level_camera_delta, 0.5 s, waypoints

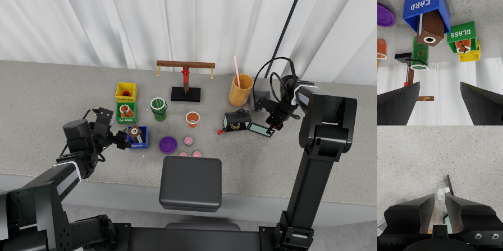R 336 843 426, 0 100 2, -63 2 -77, 16. L -240 737 358, 24 63 73, -95 0 32, 55. Camera 920, 0 89 45, 100 0 0

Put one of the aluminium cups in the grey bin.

R468477465524518515536 L500500500500500500501
